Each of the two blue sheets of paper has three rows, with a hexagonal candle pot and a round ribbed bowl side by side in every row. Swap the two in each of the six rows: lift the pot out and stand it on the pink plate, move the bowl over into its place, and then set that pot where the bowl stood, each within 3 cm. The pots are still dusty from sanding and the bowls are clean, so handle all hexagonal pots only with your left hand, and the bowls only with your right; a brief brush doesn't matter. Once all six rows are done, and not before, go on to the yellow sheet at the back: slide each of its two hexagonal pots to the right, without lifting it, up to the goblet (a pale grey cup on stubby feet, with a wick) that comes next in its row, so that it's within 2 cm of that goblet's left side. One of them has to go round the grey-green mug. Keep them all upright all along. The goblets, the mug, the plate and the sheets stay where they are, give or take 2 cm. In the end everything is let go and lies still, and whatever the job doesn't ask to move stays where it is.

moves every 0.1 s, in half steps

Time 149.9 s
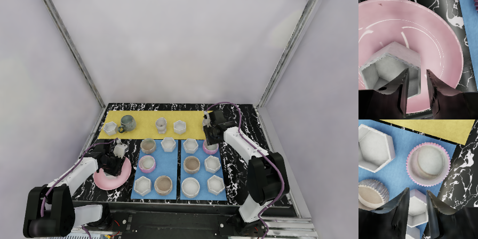C551 R535698369486586549596500529024 L414718339516593533591499458024

R309488474506456502500 L502440494
R309492476504458502505 L500412496500496500500
R309496480506460502505 L500398496502494498500
R311500480506460504506 L496430492502472498500
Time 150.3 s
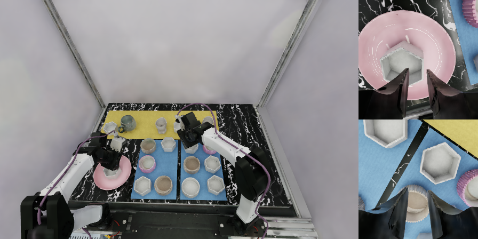C551 R503696366471584545584500554028 L414705343516591538591501459024

R313506476506460504500 L493466486500450496500
R313510476506460504500 L491494488502434496500
R309512478506458504500 L488504497504428496500
R323518478504458504500 L490508500506444498500
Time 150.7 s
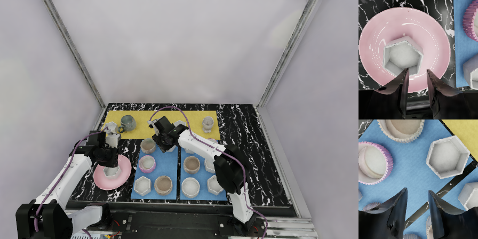C551 R476697363460582541572500569030 L414701342509590542598500479024

R341524477504460504500 L490510500504460500500
R397540479500470500500 L492512496502476502500
R441550485500480498500 L494512496502486502500
R480546491500490498500 L494512496502490502500
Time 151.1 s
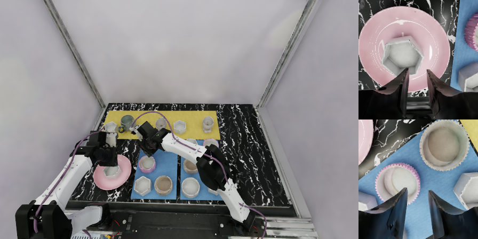C551 R455702360453581535559500581030 L413701343504590544600499493024

R492536496 L496512496502494502500
R494522500 L496510494
R498520498 L498506498
R498516498
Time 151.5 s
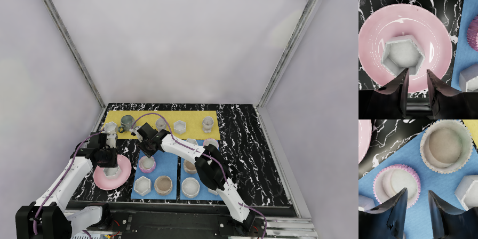C551 R454705360452581535559500581030 L413702342502590544600499496024

R498514498
R500516496
R500516496
R500514496
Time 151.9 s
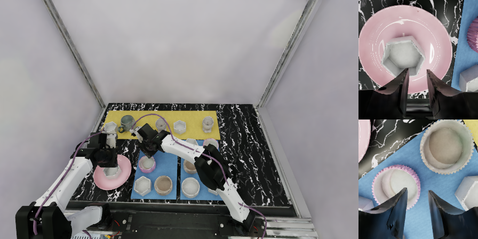C551 R454706360452581535558500581030 L413702342502589545600499496024

R500506496
hold
hold
hold
